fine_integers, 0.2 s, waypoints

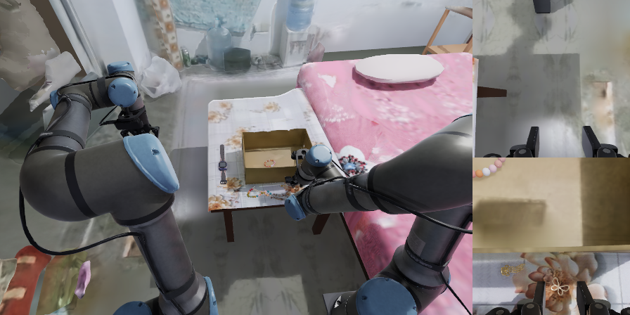R 504 -245 32, 33 0 -95, 0 -100 0, 32. L 577 359 242, -26 0 -97, 1 100 0, 44. Camera -109 42 909, 68 -3 -74, -8 -100 -3
50363,-24542,3223,-30944,48,-5182,3234,57700,35913,24189,-87,-28806,43,4427

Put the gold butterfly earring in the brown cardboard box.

50475,-24545,2718,-30985,25,-5143,3278,57765,35946,24256,-82,-28786,-11,4496
